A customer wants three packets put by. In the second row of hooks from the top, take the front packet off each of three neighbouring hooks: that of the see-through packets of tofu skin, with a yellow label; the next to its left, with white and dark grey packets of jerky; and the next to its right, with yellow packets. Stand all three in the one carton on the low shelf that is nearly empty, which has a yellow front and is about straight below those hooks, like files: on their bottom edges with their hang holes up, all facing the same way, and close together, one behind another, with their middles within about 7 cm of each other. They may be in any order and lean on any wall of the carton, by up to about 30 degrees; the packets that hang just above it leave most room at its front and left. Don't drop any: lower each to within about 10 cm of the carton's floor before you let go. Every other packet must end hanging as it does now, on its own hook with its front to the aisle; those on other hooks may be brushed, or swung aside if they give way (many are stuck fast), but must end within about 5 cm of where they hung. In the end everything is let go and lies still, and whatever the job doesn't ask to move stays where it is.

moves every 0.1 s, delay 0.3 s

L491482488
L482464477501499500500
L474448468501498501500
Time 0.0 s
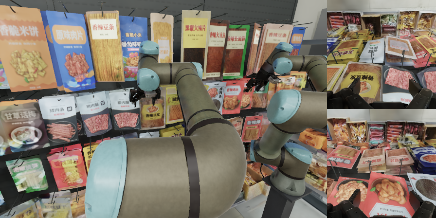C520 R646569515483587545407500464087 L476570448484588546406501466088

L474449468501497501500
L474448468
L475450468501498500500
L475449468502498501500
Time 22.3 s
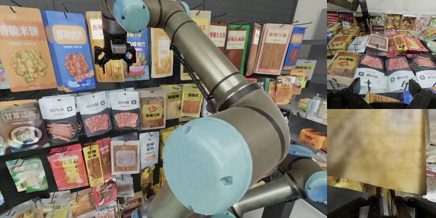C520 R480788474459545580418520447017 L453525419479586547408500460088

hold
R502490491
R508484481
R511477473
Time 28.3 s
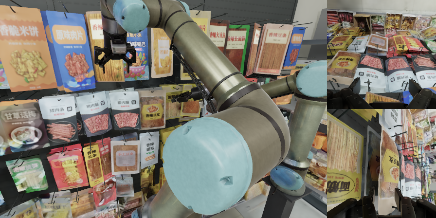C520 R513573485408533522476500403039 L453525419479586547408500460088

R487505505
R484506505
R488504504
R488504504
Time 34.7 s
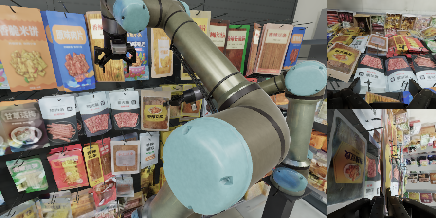C520 R501576470405532500500500400005 L453525419479586547408500460088

R507492485
R510483476
R509485480
R504494491
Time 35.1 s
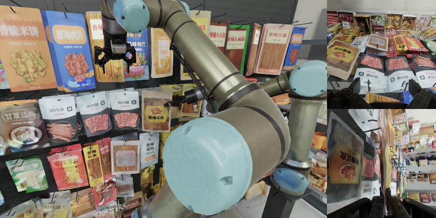C520 R502575467405532500500500400005 L453525419479586547408500460088

hold
R500502500
hold
hold
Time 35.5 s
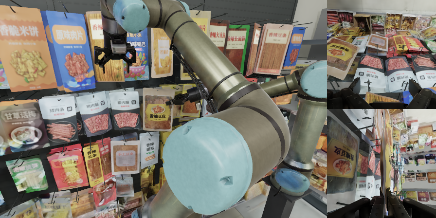C520 R504571461405532500500500400005 L453525419479586547408500460088

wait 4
R499504488
R498514457501501499495
R502525418501502498495
R512530390
R525528386500502501495
R532521402500502502495
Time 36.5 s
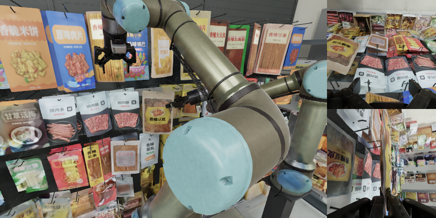C520 R504575453406533501499500400005 L453525419479586547408500460088

R527512435500502503495
R514504470
R504500493
hold
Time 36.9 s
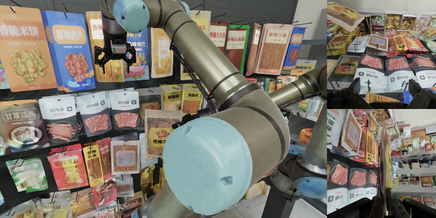C520 R514585412406533503496500400005 L453525419479586547408500460088

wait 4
R498500501
R493504504500501500495
R486511508500503500495
R478519512501505500495
R471527515502506500495
